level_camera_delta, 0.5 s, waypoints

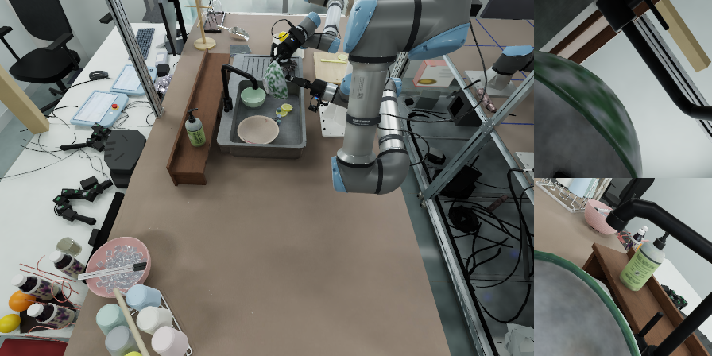R 24 740 1188, -67 37 -64, -71 -56 43, 7. L 102 725 1067, -90 -8 42, -29 -60 -74, 42. Camera 1003, 0 81 58, 100 -1 0

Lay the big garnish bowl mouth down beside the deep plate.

R500500500500500500493 L469499514500500500501
